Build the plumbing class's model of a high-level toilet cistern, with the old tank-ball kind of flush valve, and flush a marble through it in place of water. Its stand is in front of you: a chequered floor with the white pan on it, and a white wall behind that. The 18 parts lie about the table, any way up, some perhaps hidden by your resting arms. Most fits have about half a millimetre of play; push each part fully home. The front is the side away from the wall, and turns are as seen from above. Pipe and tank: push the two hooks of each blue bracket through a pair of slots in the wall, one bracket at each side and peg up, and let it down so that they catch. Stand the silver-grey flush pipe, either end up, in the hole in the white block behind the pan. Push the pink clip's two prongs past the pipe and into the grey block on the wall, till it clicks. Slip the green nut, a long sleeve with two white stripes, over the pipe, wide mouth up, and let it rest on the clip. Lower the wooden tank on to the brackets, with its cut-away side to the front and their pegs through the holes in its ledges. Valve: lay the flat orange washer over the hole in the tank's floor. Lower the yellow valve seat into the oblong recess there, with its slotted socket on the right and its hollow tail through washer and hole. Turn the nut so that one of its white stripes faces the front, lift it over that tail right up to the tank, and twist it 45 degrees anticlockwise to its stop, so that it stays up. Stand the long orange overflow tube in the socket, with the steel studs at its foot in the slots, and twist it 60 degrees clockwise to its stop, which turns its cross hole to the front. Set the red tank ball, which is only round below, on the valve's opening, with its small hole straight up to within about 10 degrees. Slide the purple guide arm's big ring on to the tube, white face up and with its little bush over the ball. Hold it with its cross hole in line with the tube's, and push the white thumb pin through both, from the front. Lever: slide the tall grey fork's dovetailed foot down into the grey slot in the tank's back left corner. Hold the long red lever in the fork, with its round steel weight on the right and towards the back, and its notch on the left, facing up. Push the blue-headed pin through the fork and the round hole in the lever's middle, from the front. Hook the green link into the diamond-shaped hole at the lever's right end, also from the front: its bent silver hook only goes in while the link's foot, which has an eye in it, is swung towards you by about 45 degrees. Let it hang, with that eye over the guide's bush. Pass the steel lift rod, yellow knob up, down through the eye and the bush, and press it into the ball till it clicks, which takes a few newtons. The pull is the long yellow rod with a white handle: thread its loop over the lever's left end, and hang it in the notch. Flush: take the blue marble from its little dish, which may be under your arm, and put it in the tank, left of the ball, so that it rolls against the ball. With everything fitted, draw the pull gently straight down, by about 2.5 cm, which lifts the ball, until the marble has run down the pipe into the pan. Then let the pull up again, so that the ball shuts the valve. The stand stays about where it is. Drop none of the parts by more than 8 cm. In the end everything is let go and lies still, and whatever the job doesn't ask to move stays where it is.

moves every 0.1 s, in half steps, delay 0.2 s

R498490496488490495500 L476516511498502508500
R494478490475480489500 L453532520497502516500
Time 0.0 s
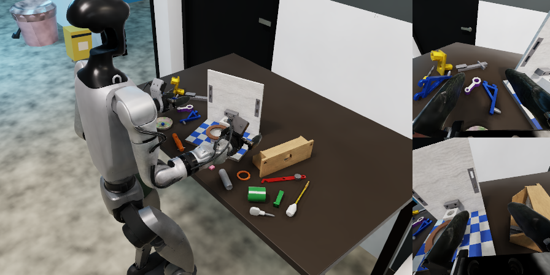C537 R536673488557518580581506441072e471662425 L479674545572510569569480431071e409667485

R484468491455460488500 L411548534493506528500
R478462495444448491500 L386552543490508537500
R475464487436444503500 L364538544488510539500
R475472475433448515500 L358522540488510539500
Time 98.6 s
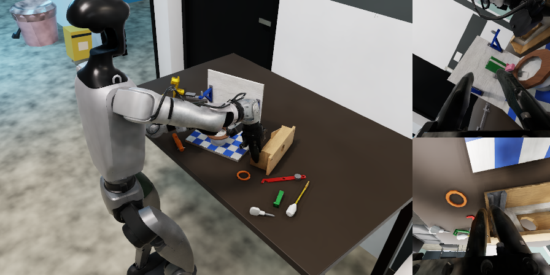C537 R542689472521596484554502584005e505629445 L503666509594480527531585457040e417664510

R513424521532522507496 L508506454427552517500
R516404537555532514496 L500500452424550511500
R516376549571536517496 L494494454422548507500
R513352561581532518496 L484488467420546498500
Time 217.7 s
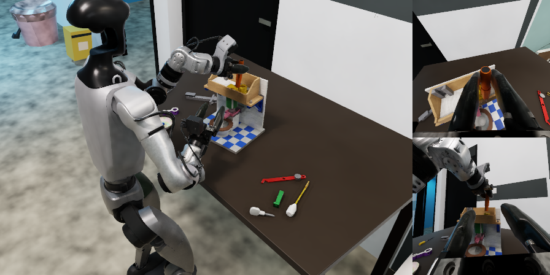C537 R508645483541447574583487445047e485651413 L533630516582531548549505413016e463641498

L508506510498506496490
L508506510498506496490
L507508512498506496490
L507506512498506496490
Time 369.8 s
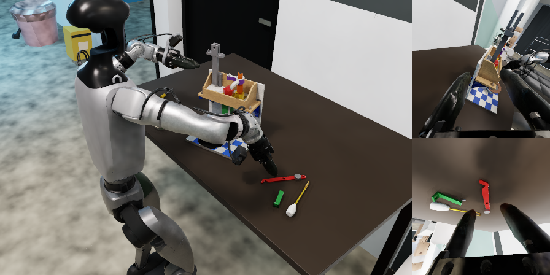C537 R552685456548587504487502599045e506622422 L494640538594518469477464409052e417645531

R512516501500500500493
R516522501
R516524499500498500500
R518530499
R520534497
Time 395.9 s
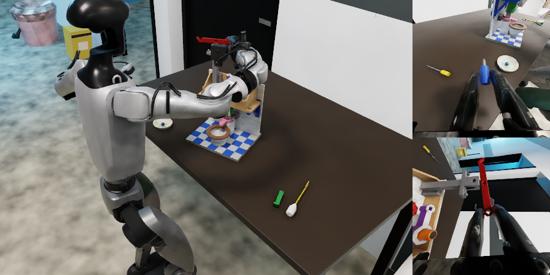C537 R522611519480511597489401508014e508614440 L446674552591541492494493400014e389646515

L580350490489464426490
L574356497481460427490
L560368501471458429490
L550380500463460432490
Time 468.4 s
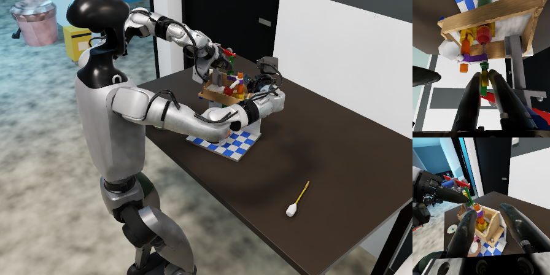C537 R537629500483511598599504517040e507624428 L520630516557567548431507572011e454593515

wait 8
L500504500
L500506500
L500508500
L500510500
L500510500
L500510498
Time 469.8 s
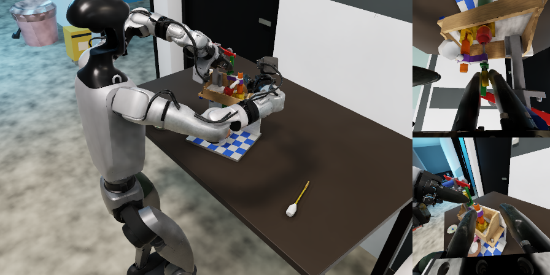C537 R537629500483511598599504517040e507624428 L520630516557567548431507572011e454593515

L500512498
L500512498
L500512498
L500500500500500500490
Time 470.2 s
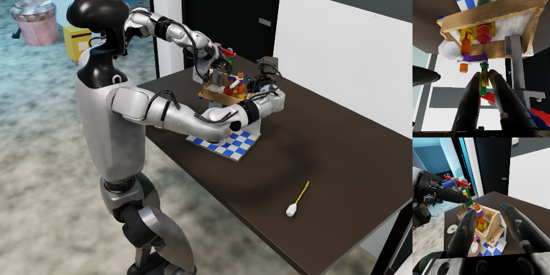C537 R537629500483511598599504517040e507624428 L520630516557566548431508572011e454593515

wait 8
L500504500
L500506500
L500508500
L500508500
L500510500
L500510498
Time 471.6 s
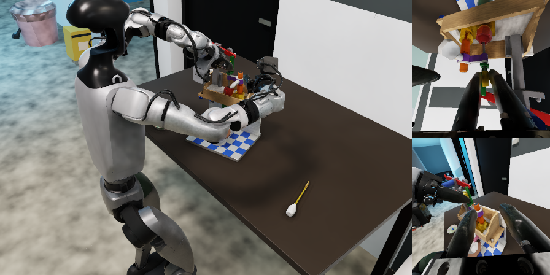C537 R537629500483511598599504517040e507624428 L520630516557566549430508571011e454593515

L500510498
L500510500
L500512498
L500500500500500500490
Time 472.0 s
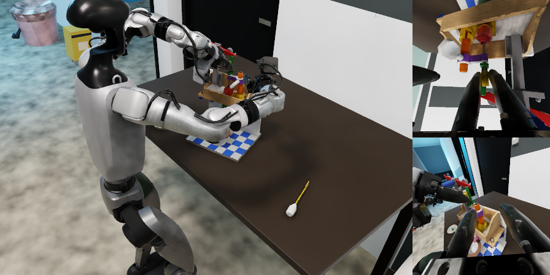C537 R537629500483511598599504517040e507624428 L520630516558566549430508571011e454593515

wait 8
L500504500
L500506500
L500508500
L500508500
L500510500
L500510498
L500510500
L500510500
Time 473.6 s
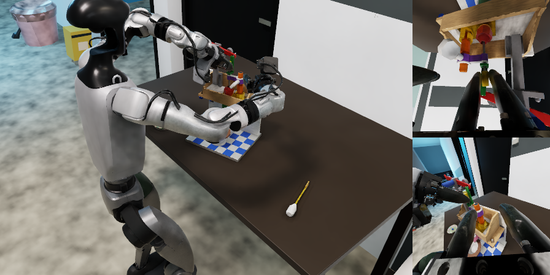C537 R537629500483511598599504517040e507624428 L520630516558565549430509571011e454593515

L500510498
L500500500500500500490
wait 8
L500504500
L500506500
L500508500
L500508500
L500510500
L500510500
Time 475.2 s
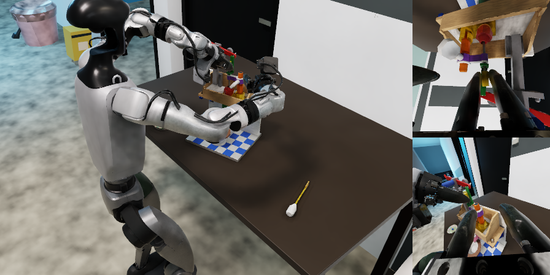C537 R537629500483511598599504517040e507624428 L520630516558565549430509571011e454593515

L500510500
L500512500
L500512500
L500500500500500500490
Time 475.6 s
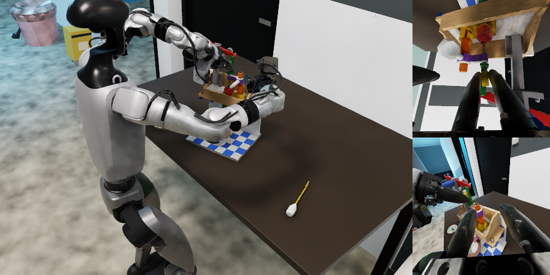C537 R537629500483511598599504517040e507624428 L520630516558564550430509571011e454594515

hold
L500500500
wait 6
L500502500
L500504500
L500506500
L500508498
L500510500
L500510500
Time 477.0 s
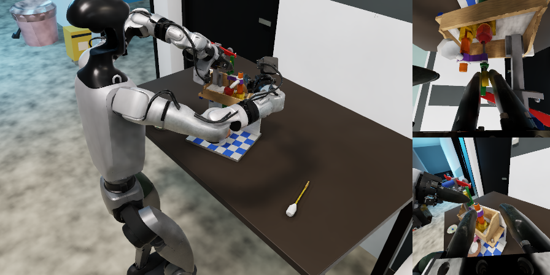C537 R537629500483511598599504517040e507624428 L520630516558564550430509571011e454594515

L500510498
L500510498
L500512500
L500500500500500500490
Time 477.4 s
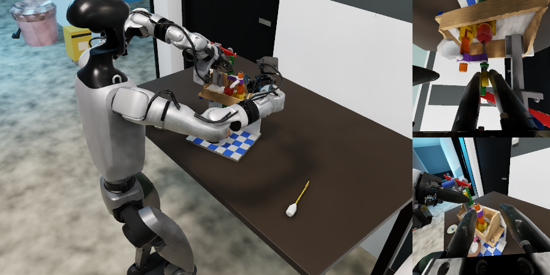C537 R537629500483511598599504517040e507624428 L520630516559564550430509571011e454594515

hold
L498500500
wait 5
L500498500500490500490
L500496500500480502490
L500494502500472502490
L500492502498470500490
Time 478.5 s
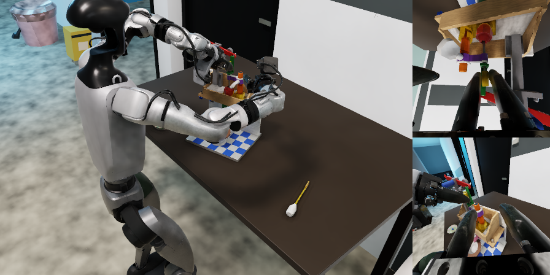C537 R537629500483511598599504517040e507624428 L520630516557564552428509569011e455594514

L500492504498480498490
L500492504498488498490
L500496502
L500498500500496500490
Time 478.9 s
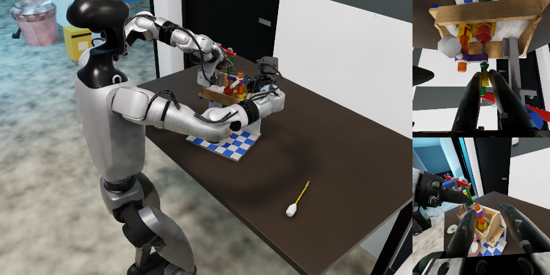C537 R537629500483511598599504517040e507624428 L520630516549564559420507559011e458595510

L500500500
L498504500500500502490
L498504498e498490492
L498506498e498488490
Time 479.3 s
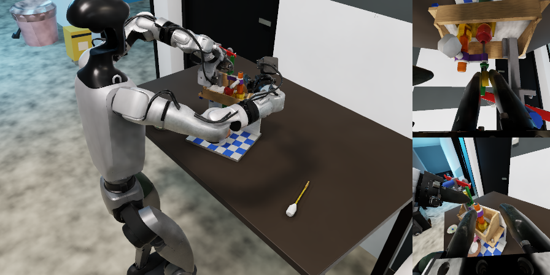C537 R537629500483511598599504517040e507624428 L520630516548565559419507558011e458594510

L498506500
L498506500
L498506498
L498506498
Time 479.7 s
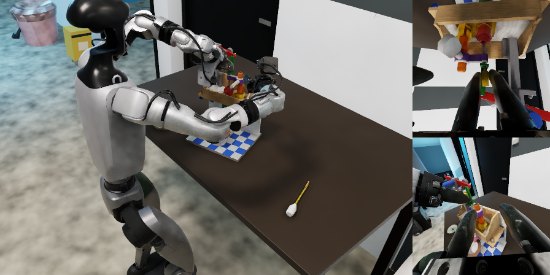C537 R537629500483511598599504517040e507624428 L520631516548564559419507558011e458593509

L498506498
L498506498
L498506498
L498506498
L498506498
L498506498
L498506498
L498506498
L498508498498500504490
L498510498
L496512498
L496514496498500506490
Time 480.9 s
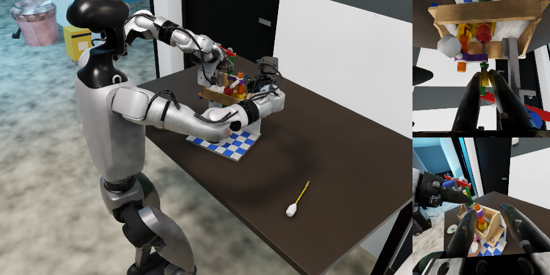C537 R537629500483511598599504517040e507624428 L520631516548564559419508558011e458593509

L496516496498500506490
L496516496498500506490
L496516496496500506490
L496516496496500506490
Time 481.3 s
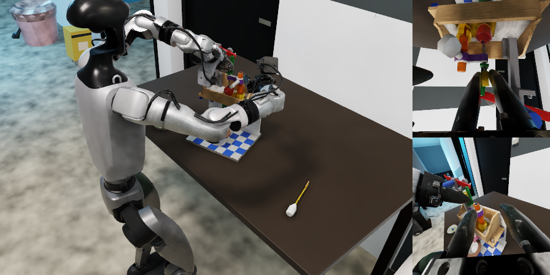C537 R537629500483511598599504517040e507624428 L520631516548564559419508558011e458593509

L496516496496500506490
L496516496498500506490
L496516496498500506490
L496516496498500506490
L496516496498500506490
L496516496498500506490
L496516496498500506490
L496516496498500506490
L496516496498500506490
L496516496498502506490
L496516496498502508490
L498516496500502510490
L498516496503500512490
L496516496503500512490
L496518496501500512490
L494520496498500510490
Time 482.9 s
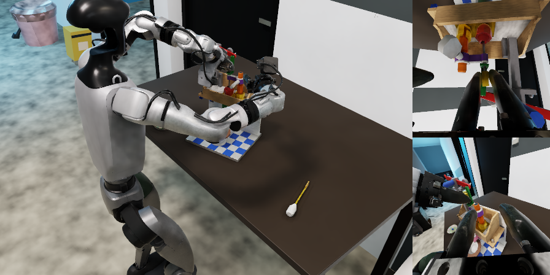C537 R537629500483511598599504517040e507624428 L521631516547565560419505558011e458593508

L492522496496500510490
L492526496496500510490
L492528496496500510490e502498492
L490530496497500512490e502498492
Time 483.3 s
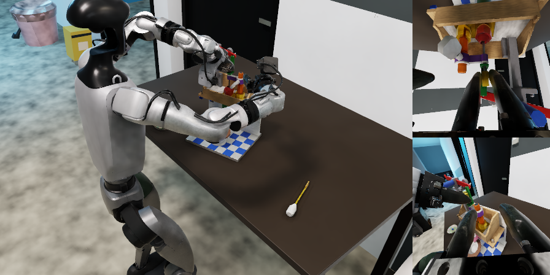C537 R537629500483511598599504517040e507624428 L521631516546565561418504558011e459593507

L490530496497500512490
L490530494497502512490
L490528494497502512490
L492528494496502510490
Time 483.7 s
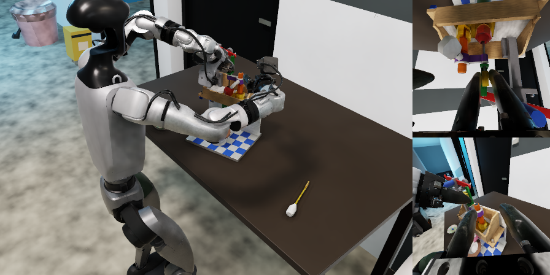C537 R537629500483511598599504517040e507624428 L521631516546565561418504558011e459592506

L492528496496500510490
L492528496496500510490
L492528496496500510490
L492528496496500510490
L492528496496502510490
L492528494497502512490
L492528496496502510490
L492528496496500510490
L490528494497502512490
L492526496496500510490
L492528496496500510490
L492528496498500510490
L490528494500502510490
L492528496500502510490
L492526498500500510490
L492526498502500510490
L492528498502502510490
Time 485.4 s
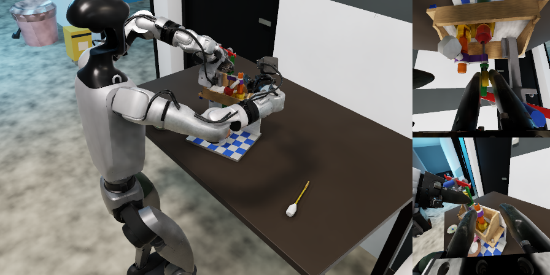C537 R537629500483511598599504517040e507624428 L521631516546565561418504557011e459592506

L492528498502502510490
L492526498504502510490
L494526500504500508490
L494526500504500508490
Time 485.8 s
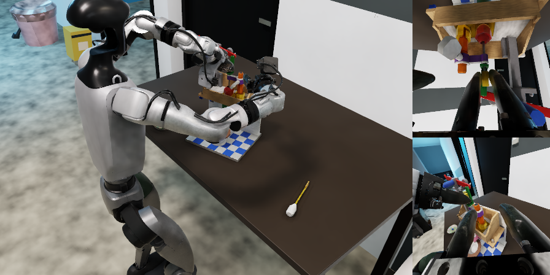C537 R537629500483511598599504517040e507624428 L521631516546564562418503557011e459592505

L494522498500500508490
L494522500500500508490
L494522500500500508490
L494522500500500508490
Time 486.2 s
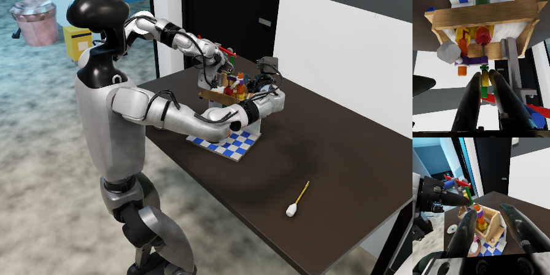C537 R537629500483511598599504517040e507624428 L520632515546563563418501558011e459592505

L494522500500502508490
L494522500500502508490
L494522500500502508490e502500494
L494520500500500508490e502500494
L492522500498498508490
L492522500498498508490
L492522500498500508490
L492522500498500508490
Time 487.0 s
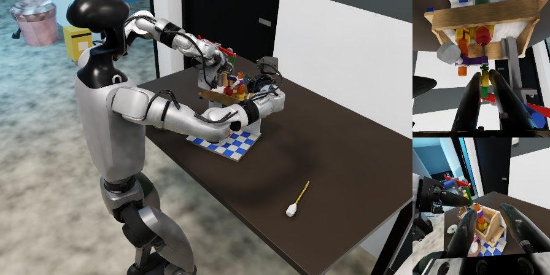C537 R537629500483511598599504517040e507624428 L520632515546562563419501558011e459592504

L496516500498500506490
L498508502500500502490
L500502500
L500496500500500498490
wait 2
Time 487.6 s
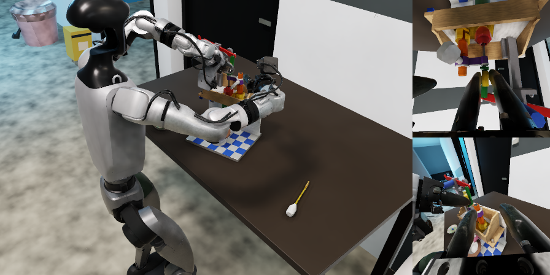C537 R537629500483511598599504517040e507624428 L520632515546562563419501559011e459592504

hold
hold
hold
hold
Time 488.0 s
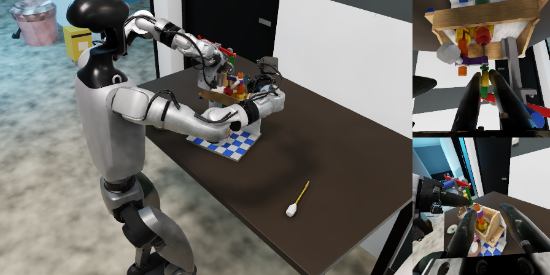C537 R537629500483511598599504517040e507624428 L520632515547562563419501559011e459592504

R506528494488506503488 L500498500500500500530
R511558487478512505488 L502496500500500500530
R521598473462520508493 L502494502502500498522
R530620459452528508500 L502494504
R537624442448534506500 L496486496
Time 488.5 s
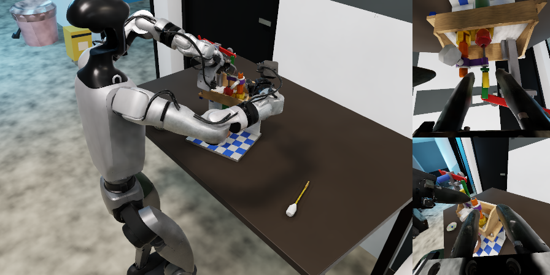C537 R538635498486519597599508512029e507624427 L520632515546563562419500559038e459591504

R541620430448536504500 L489478488
R546610414448540502500 L485474481
R550606400448544500500 L483474479
R549598384448548498500 L481472477
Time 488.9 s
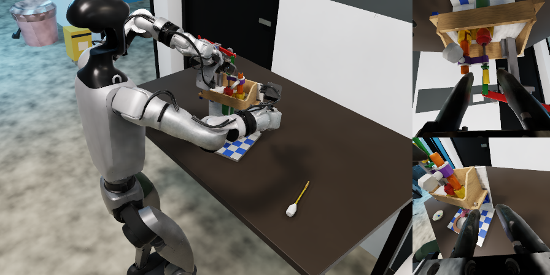C537 R544656488505546588599512489029e505625422 L519630513547562563420500560040e458590503

R546588376448550496500 L481472477
R542572366450550494500 L487482487
R538562358452550494500 L494492496e493488486
R529550351454552494500 L498496502e493490486
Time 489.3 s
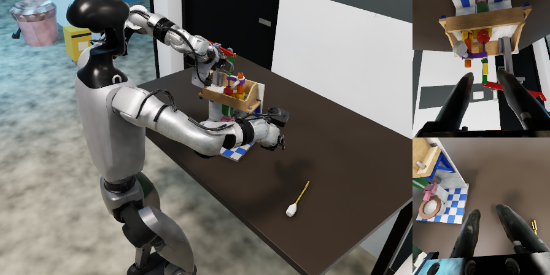C537 R553672468528570565591502458029e503624416 L516626509547562563420500560040e456587502

R523540347456552494500 L500498504
R514526363462546496500 L500502504
R511514381468540495500e485500477 L502498504
R515518429480524497500e494516494 L500498504
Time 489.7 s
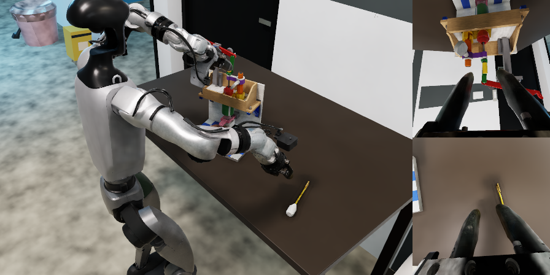C537 R558681443546583532574484435029e501623411 L516625508547562563420501560040e455585500

R523524467490512496500
R521518487496504496500
R513508483496502496500
R505500486
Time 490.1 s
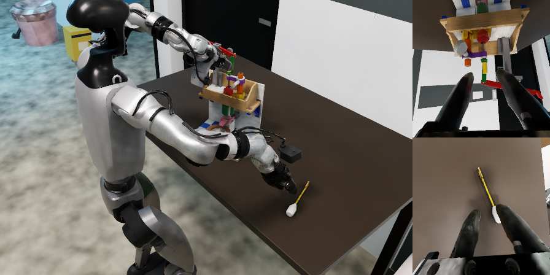C537 R559685434550585519565478427029e500625410 L516625509547562563419501559040e455586500

R500502490
R500504490
R499504488
R501502488
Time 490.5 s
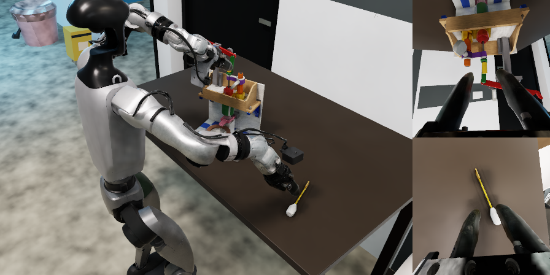C537 R561685433551584518565477427029e500626411 L516625509547562563419501559040e455585500

R500502492
R500500494
hold
hold
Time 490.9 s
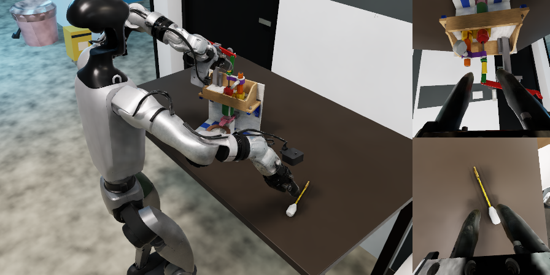C537 R561686432551584517565476428029e500626410 L516625509547562563419501559040e455585500

hold
hold
R491506522508496502516
R480514543518492505516
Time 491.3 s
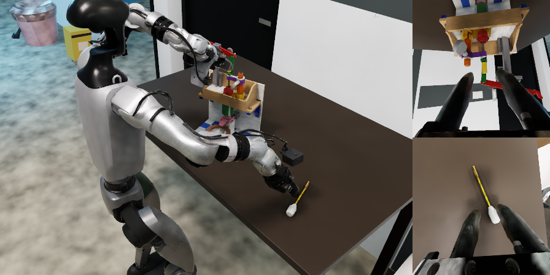C537 R560686432551585517564476427029e500626410 L516625509547562563419501559040e455585500

R470508543538496502509
R464498538554504500500
R475482487548518492500
R496464446537530484500
